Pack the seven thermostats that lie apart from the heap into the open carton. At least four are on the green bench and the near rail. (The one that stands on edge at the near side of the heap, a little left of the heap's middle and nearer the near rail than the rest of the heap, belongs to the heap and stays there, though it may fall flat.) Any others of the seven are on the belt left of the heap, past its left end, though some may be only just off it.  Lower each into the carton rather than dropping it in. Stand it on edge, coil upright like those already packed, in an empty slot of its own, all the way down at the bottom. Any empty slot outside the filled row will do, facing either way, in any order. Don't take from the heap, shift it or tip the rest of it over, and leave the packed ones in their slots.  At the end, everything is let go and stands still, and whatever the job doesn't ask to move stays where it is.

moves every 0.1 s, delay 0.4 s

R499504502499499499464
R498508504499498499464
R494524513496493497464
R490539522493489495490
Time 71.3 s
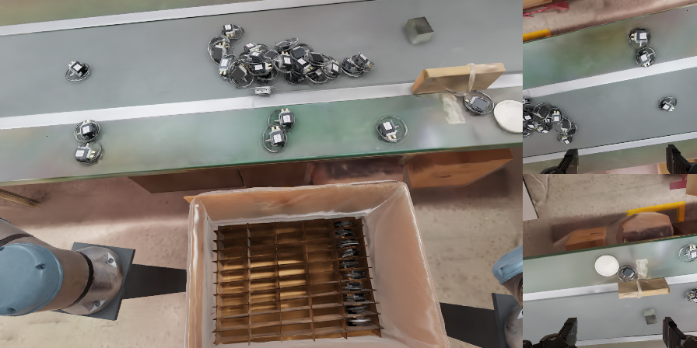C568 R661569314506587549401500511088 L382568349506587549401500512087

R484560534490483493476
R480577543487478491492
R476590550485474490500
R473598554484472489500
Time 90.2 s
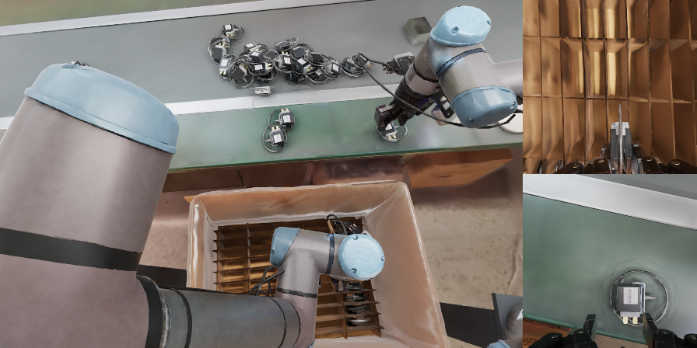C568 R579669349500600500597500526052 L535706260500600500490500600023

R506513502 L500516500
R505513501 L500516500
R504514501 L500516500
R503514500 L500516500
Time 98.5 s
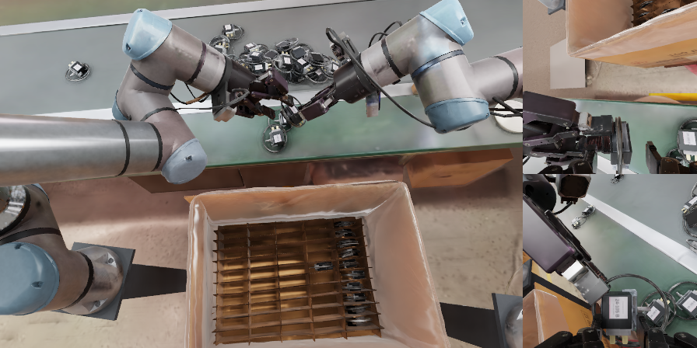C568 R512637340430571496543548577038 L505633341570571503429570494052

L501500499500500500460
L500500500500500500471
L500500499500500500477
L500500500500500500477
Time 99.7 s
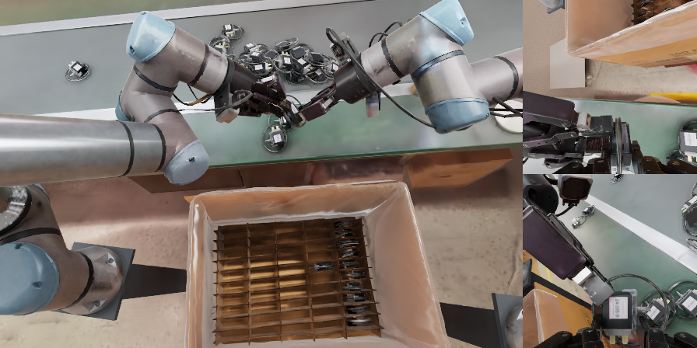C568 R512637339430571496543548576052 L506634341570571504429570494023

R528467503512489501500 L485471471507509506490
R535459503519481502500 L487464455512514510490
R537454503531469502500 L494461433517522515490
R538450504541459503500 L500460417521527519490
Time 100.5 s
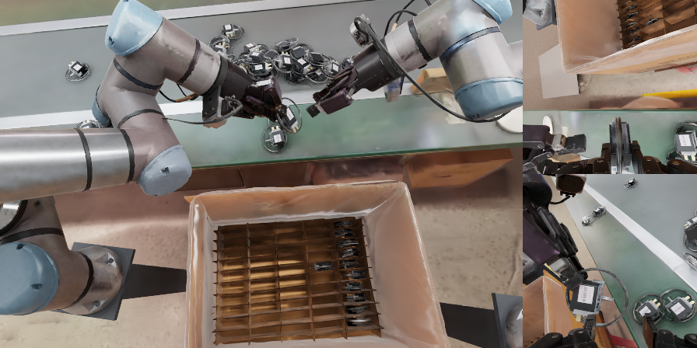C568 R522626340430571496527532591052 L503624328564577502423563512023

R537444505562438504500 L510502386519543524490
R538443505564436504500 L510509386518544524490
R538442505566434504500 L509522394515545524490
R539441505567433505500 L507533402513545524490
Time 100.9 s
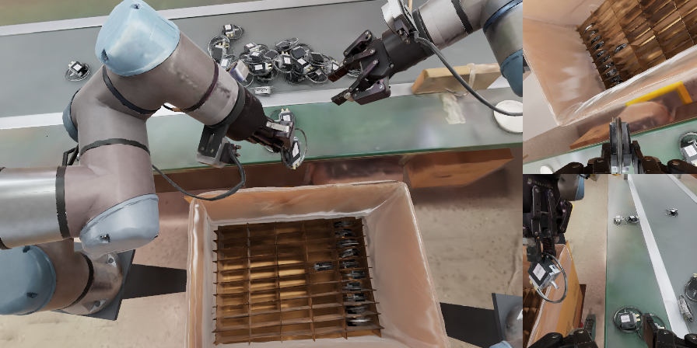C568 R530615341430571496490496599052 L505618306550587502421545542023

R537444505564436504500 L505555420511546524490
R535446505560440504500 L503572435509546523490
R529455504550450504500 L501589453506543522490
R523464503539461503500 L500601466504540520490
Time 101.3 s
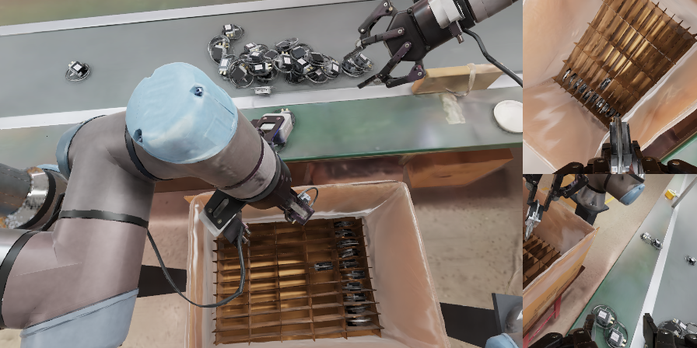C568 R537604342430571496451455575052 L508621279532595500436521574023

R516475502527473502500 L499610477502532516490
R509485501516485501500 L498615485501525512490
R505492501508492501500 L498615491500516508490
R502496501504496500500 L497614495500509505490
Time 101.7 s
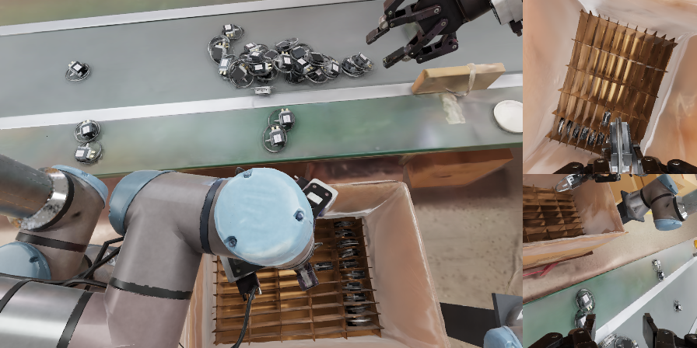C568 R545594343429571496430432522052 L509636262513599500466504594023

R501497501 L497605498500505503490
R500498501 L497596499
L497579500
L498565500
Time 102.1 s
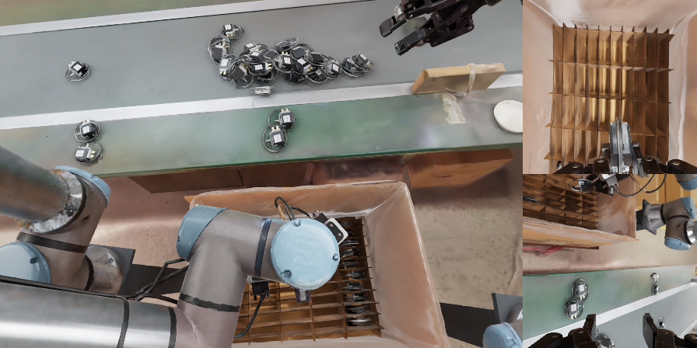C568 R548589343429571496430429498052 L509667257501600500488500599023

L498547500
L498532500
L498520500
L499511500
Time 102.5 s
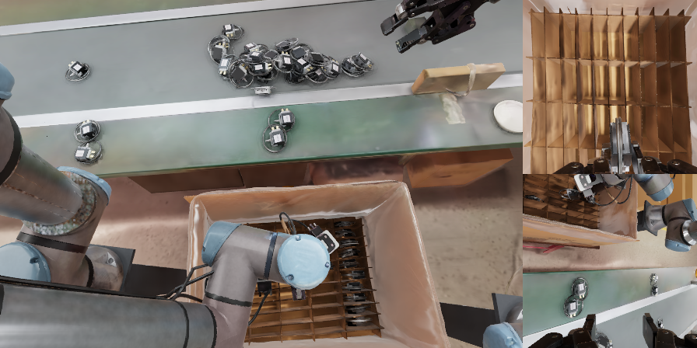C568 R548589343429571496429429496052 L509689257500600500490500600023

L499506500
L499503500
hold
hold
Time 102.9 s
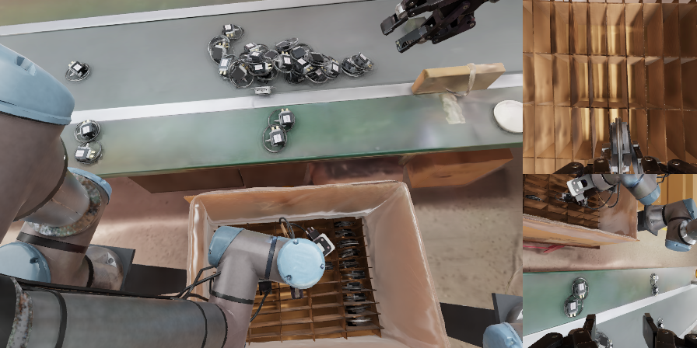C568 R548589343429571496429429496052 L508696257500600500490500600023

hold
hold
L500503501
L499505501
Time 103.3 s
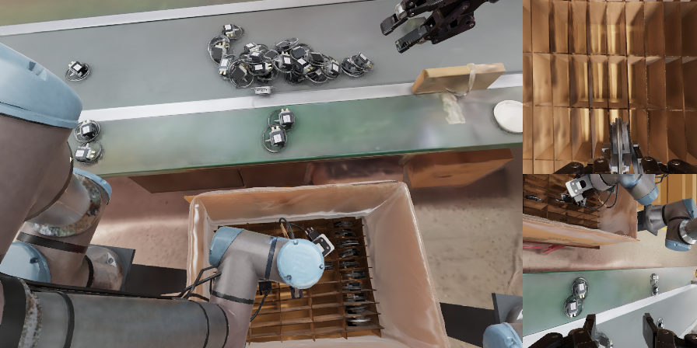C568 R548589344429571496429429496052 L508697257499600500491500600023

L500508501
L500510501
L500511501
L500512501
L500512502
L500511503
L500511503
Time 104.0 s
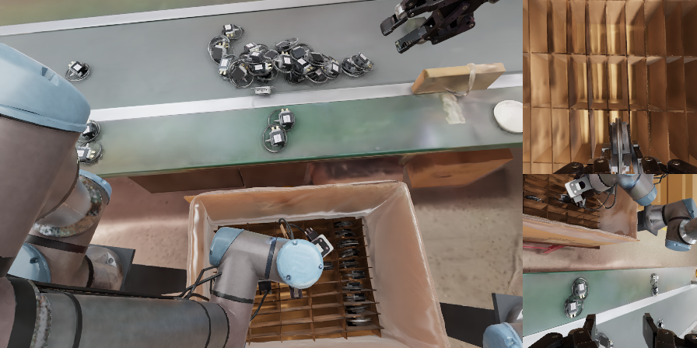C568 R548589343429571496429429496052 L508699257499600500491500600023

L500510504
L500509503
L500509502
L500509501
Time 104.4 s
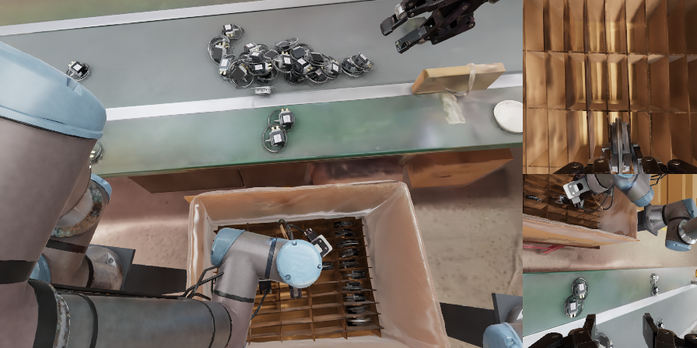C568 R548589343429571496429429496052 L508702257499600500491500600023

L500510501
L500511501
L500513501
L501514501
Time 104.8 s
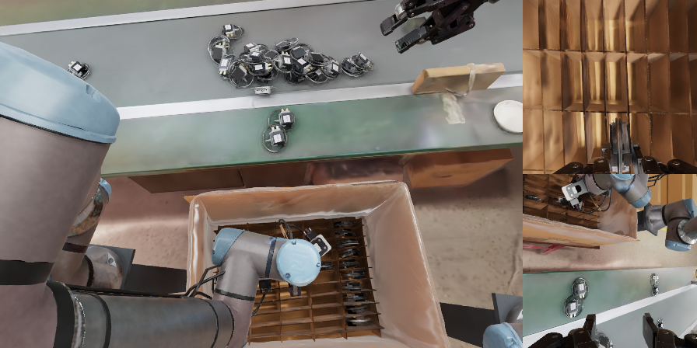C568 R548589343429571496429429496052 L508704258499600500491500600023

L501515501
L501515501
L501515500
L501516500
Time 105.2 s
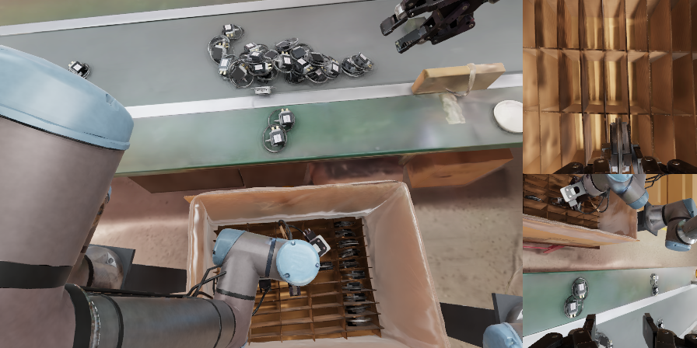C568 R548589343429571496429429496052 L508707258499600500491500600023

L501516500
L501516500
L501516500
L502516500
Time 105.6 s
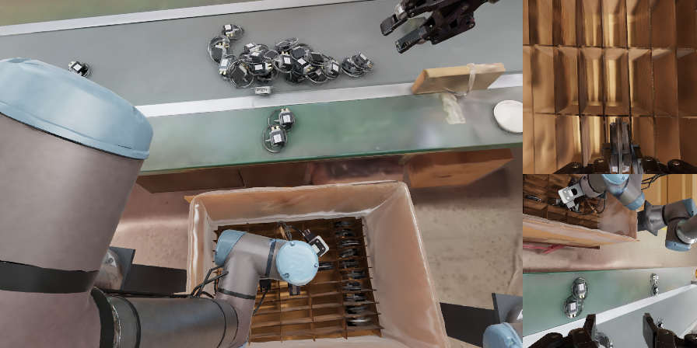C568 R548589343429571496429429496052 L508711258499600500491500600023

L502515500
L502512500
L501508500
L501504500
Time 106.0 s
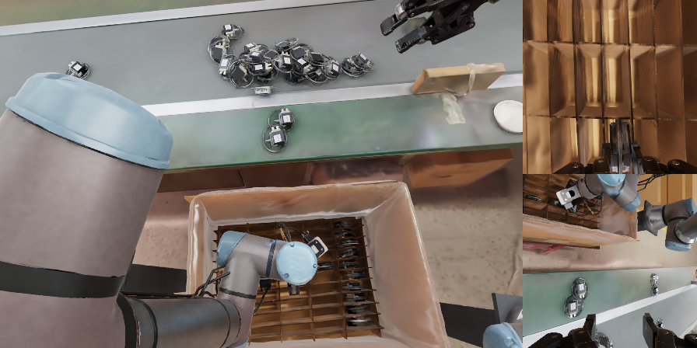C568 R548589343429571496429429496052 L507715258499600500491500600023

L501502500
hold
hold
hold
